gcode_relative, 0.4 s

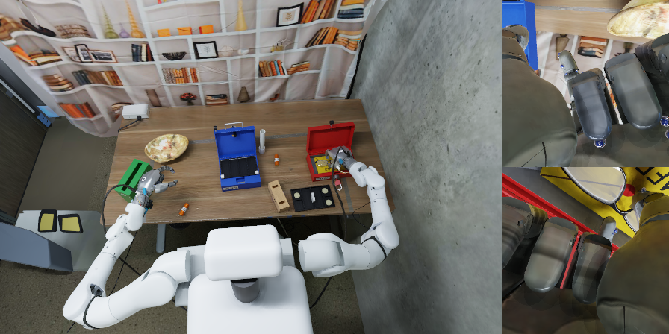R 556 -465 45, 21 -1 -98, -98 2 -21, 24, tips -54 -144 235, -53 -175 234, -27 -142 136, -6 -143 132, 16 -145 129. L 457 307 185, 32 -65 -69, 93 35 11, 36, tips -50 146 227, -49 192 228, -21 153 127, 0 156 123, 20 157 118. Camera -143 -14 1345, 47 -3 -88, -8 -100 -1

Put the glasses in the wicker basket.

T1 G91 G1 X0.3 Y-0.3 Z-6.7
T2 G91 G1 X0.0 Y0.0 Z0.0 A0.0 B0.0 C0.0 S37.8
